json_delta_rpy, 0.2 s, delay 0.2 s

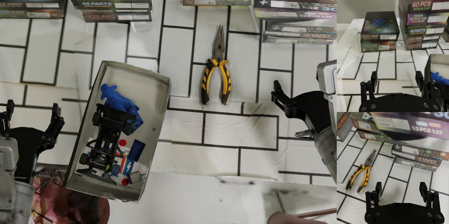R 461 -237 125, 79 11 -61, 13 -99 0, 69. L 457 226 126, 95 -16 -28, -17 -99 -2, 69. Camera 271 10 1021, 18 -2 -98, -9 -100 0

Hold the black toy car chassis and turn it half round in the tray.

{"left": {"position": {"x": -10.3, "y": -17.9, "z": -2.4}, "rotation": {"roll": 0.3, "pitch": 3.7, "yaw": -2.5}, "grip": 0.68}}
